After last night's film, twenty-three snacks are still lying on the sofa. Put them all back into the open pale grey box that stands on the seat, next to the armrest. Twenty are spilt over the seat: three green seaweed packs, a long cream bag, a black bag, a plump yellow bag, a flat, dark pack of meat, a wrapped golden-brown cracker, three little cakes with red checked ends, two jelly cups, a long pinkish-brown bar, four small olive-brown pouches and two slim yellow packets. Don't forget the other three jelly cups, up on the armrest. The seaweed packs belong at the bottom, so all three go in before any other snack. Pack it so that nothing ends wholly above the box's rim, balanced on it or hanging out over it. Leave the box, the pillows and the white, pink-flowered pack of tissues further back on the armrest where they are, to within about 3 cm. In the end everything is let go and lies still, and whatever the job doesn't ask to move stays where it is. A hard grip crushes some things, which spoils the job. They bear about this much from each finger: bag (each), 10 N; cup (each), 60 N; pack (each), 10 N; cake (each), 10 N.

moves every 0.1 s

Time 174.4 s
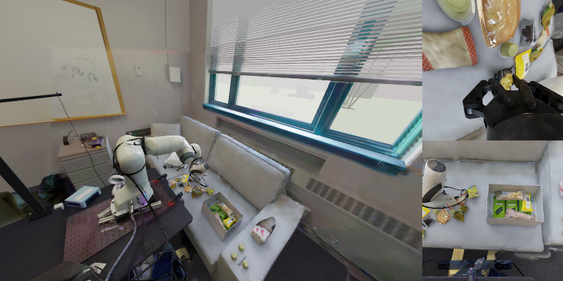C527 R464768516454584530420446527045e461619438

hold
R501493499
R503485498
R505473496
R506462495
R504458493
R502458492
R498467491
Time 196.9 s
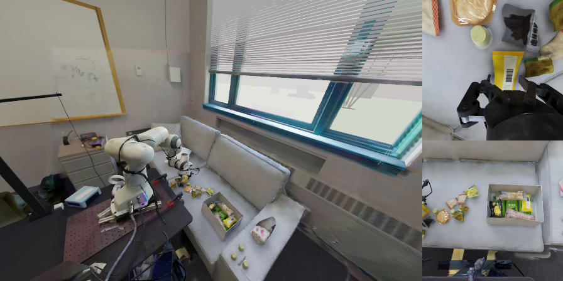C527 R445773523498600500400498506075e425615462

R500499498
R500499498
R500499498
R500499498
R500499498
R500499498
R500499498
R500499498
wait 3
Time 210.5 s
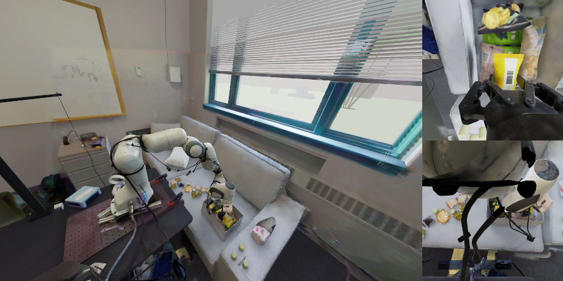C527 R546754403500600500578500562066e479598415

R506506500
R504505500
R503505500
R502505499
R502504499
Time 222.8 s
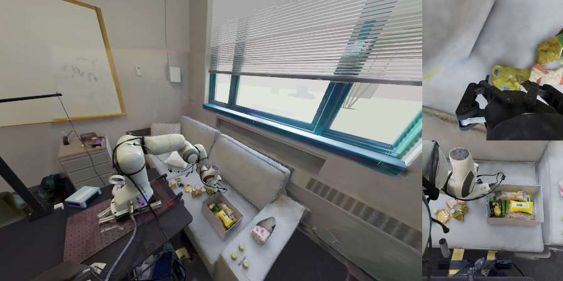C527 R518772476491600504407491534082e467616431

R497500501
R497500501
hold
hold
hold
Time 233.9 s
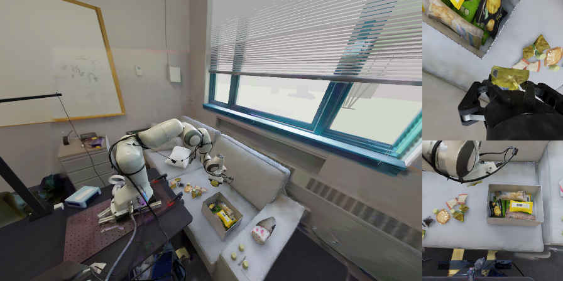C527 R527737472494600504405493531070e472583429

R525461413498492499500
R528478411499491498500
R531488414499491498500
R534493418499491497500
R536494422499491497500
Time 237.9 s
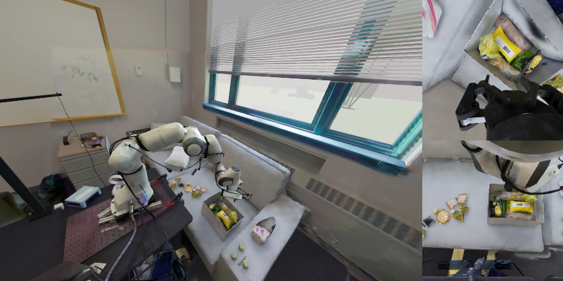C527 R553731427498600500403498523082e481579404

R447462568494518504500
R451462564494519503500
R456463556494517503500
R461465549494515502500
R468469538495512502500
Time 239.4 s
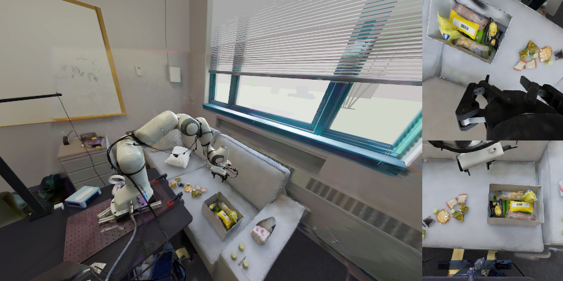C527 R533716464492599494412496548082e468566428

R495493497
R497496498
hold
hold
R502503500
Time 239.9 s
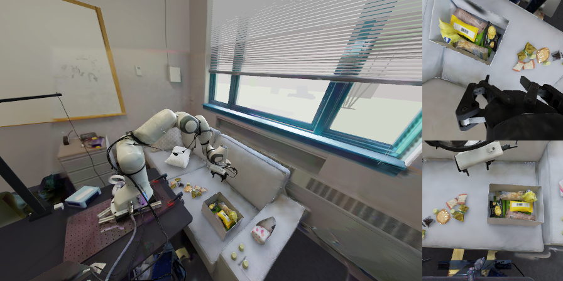C527 R531714463492599493413496549082e466564429

R502503501
R502503502
R502503502
R502503502
R502503502
R502503501
R502503501
R501503501
R501502501
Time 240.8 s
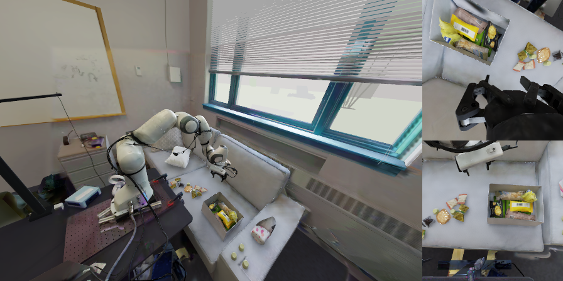C527 R531714463492599493413497548082e466564429

R501501501
R502500502
R502500502
R502500501
hold
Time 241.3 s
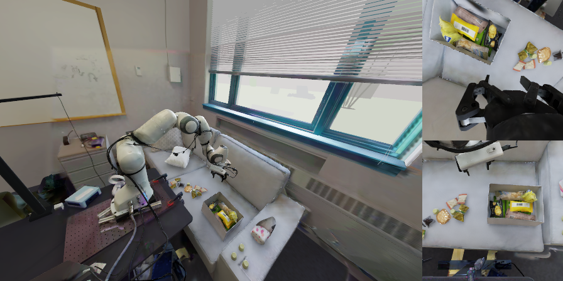C527 R532714463493599493412497548082e466564429

hold
hold
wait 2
R492503503500499501472
R484506507500498501472
R469512514501496501474
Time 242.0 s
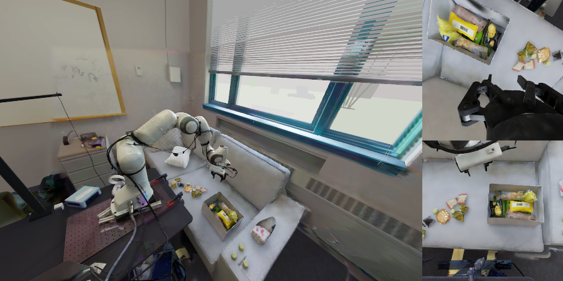C527 R530716464492599494412496547066e466565429

R457517519501493500483
R442523524502489499492
R432527528502486499500
R426529529502482499500
R424529529502480499500
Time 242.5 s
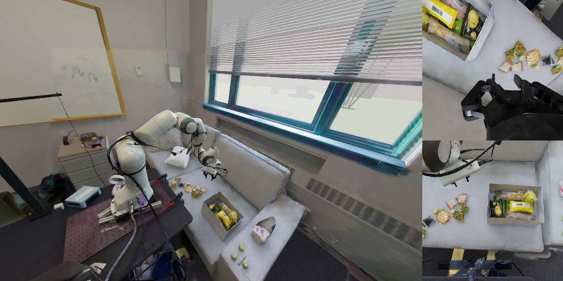C527 R509726476491600496406493534054e463568436

R425529528503479498500
R426528528503478498500
R427529527503478498500
R427529527503479498500
R429530528503481498500
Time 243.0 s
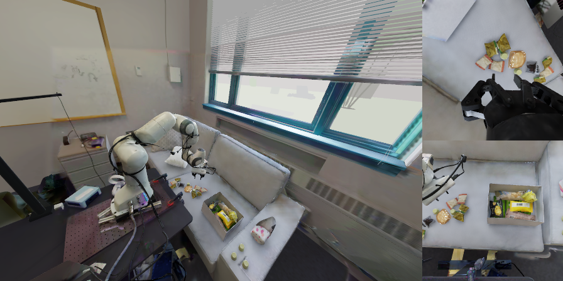C527 R481738489492600499401492509054e455574446

R431531528502483498500
R441535523502487498500
R452540520501492497500
R469542515501496497500
R482543510
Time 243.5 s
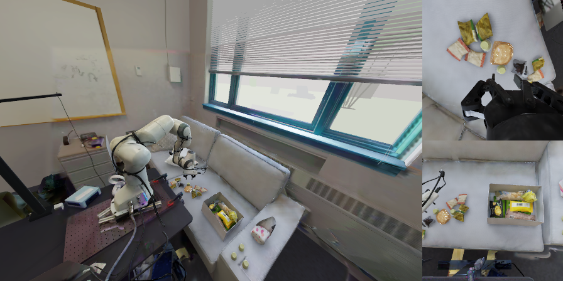C527 R460749497492600499400492494054e446583455

R494536506
R502529504
R505517503
R505509503
R504503503
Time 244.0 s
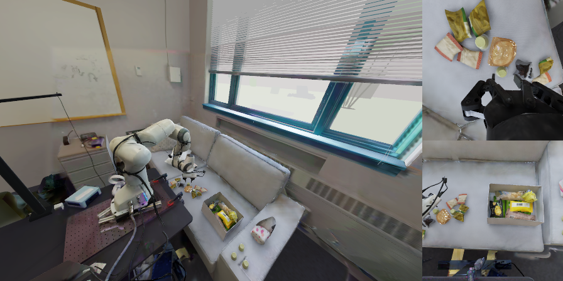C527 R458759498493600500400493494054e445594456

R503500502
R502499501
hold
hold
hold
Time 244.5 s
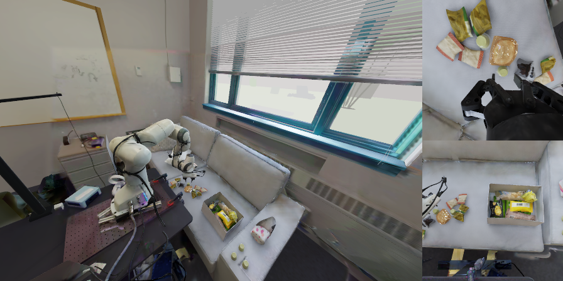C527 R459759499494600500400494495054e444594457

hold
R500500498
R500500497
R500500497
R500499498
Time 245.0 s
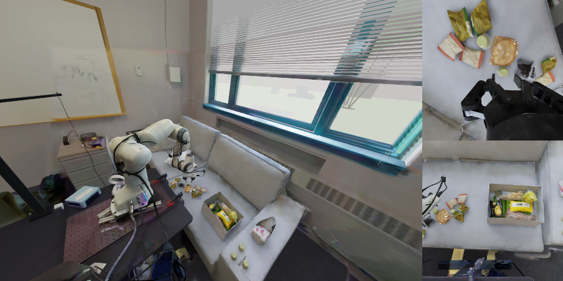C527 R459759499495600500400495495054e443594457

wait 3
R499502499
R499505499
R499505499
R499508499
R499510501
R500512502
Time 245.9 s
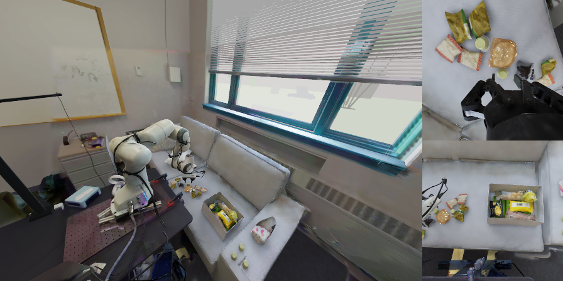C527 R458761497495600499400495495054e443595457

R500513503
R501513505
R502514505
R502514506
R502514506
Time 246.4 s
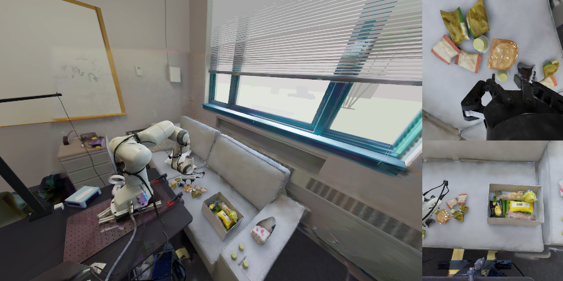C527 R458764497495600499400495495054e443598457

R502515506
R501515506
R501515506
R501514506
R501513506
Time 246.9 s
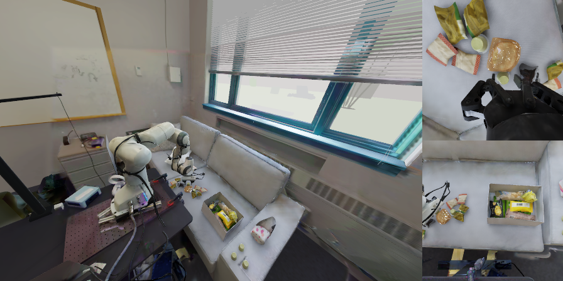C527 R458767497495600499400495495054e443601457

R501512507
R501509507
R501507507
R501505506
R501505506
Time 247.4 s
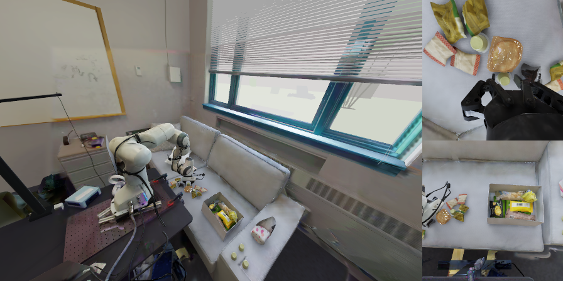C527 R458769497495600499400495495054e443603457

R501504505
R500504504
R499503503
R499502502
hold
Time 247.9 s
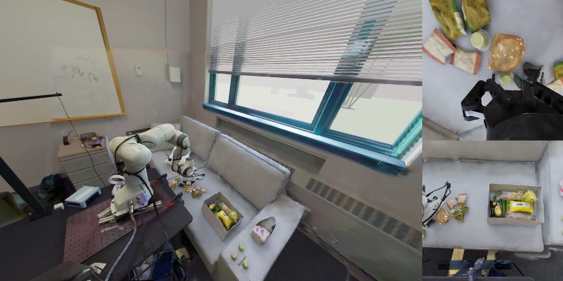C527 R458770499495600500400495495054e443605457

hold
hold
R499499499
R499499499
hold
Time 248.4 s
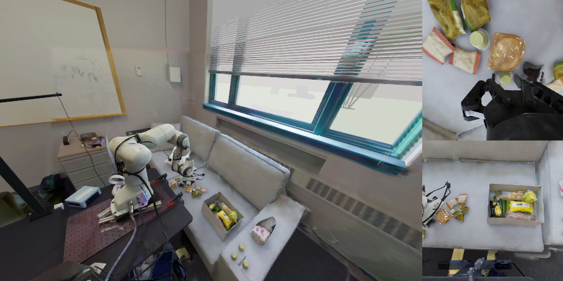C527 R458770499495600500400495495054e443605457

hold
hold
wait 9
R500499499500500501460
R500499499500500501460
R500499499500500501462
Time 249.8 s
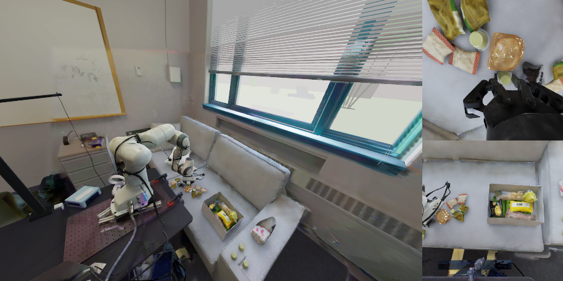C527 R458770499495600499400495495039e443605457

R501499499500500501471
R501501498500500500477
R500501498500500500477
R499501499500500500477
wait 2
R499494499
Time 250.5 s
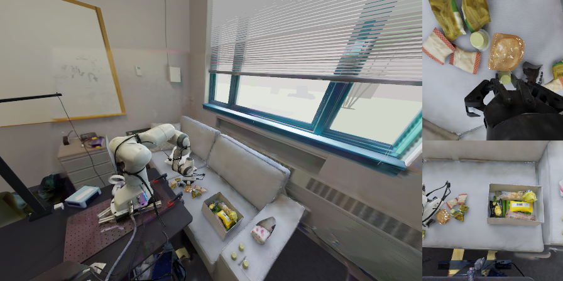C527 R458770498494600499400494495036e443604456

R500487500
R500473500
R501461500
R502445499500502500490
R503434497500505500490
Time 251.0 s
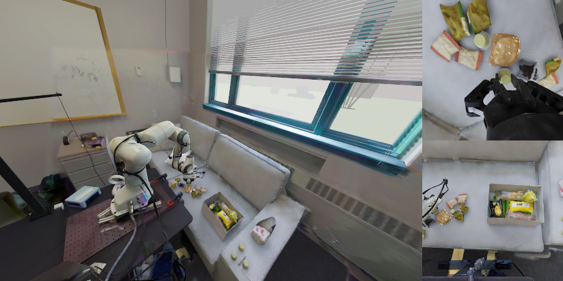C527 R459762499494600499400494495036e444596456

R510423491500509500490
R516415484500514500490
R529418471499519500490
R540424461499522500490
R551441451499525500490
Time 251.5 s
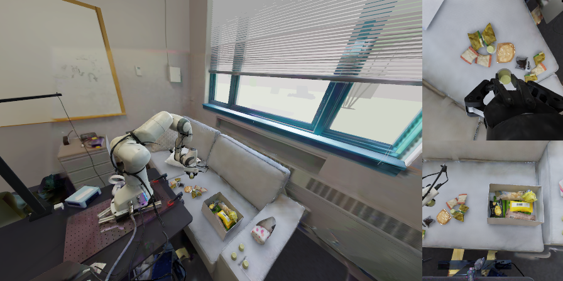C527 R469737494495600501401495510036e449573451

R559457446499526500490
R564474444499527501490
R566486445499528501490
R567493448499529500490
R567496452500529500490
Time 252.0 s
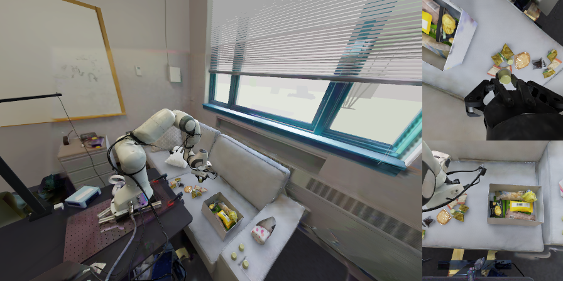C527 R494729472495600502409495541036e461565436

R568497455500528500490
R571497458500528500490
R574499458500526500490
R575501458500525500490
R573504460500523500490
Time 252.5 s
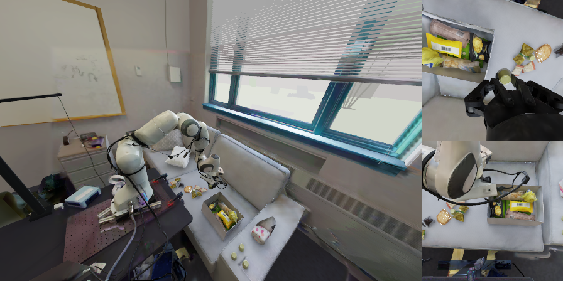C527 R519727452495600504425494566036e470566423

R571507462500521500490
R563518469499518499490
R556529474499515499490
R540543486499511499490
R528554495500507499490
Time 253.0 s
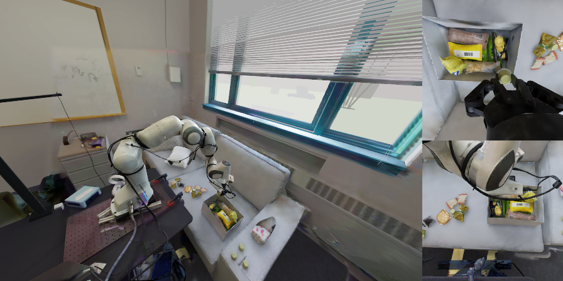C527 R537732439495600504437494577036e477574415

R518556502500505499490
R513554505500504499490
R512545507500504498490
R513538507500504498490
R513528507500504498490
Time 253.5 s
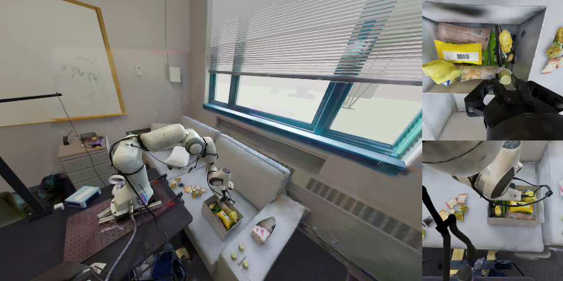C527 R538748438494600504437493578036e479589415

R513522507500503498490
R511515506500503498490
R510510506500503498490
R509506505500503498490
R508504505500503498490
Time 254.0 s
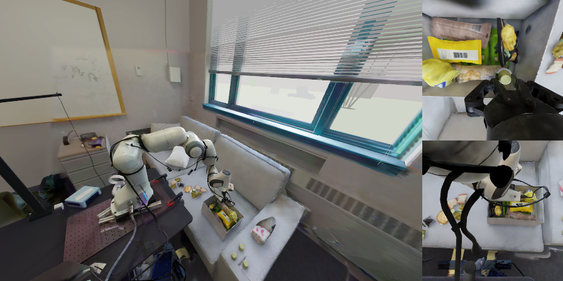C527 R539751438495600504437494578036e479594415

R507503505500503499490
R507504505500503499490
R505504504500503499490
R503504503
R501503502
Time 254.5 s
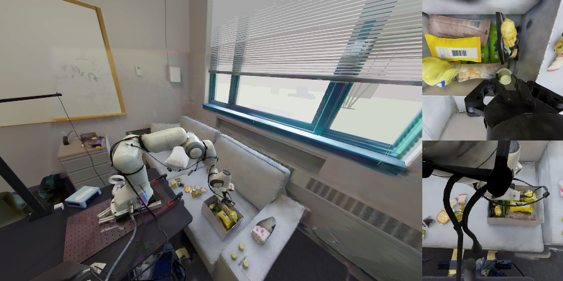C527 R541752439496600505439494579036e479595415

hold
hold
R501498497
R500498497
R500498497
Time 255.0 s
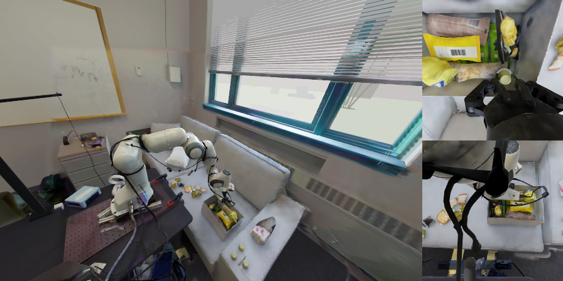C527 R541753440496600505440494580036e479596416

R499498498
R499498499
R498498500
R499498500
R499498500
R499498500
R499498499
R499498499
R499498500
R499498500
hold
R499499500500500500514
R498499499500500500508
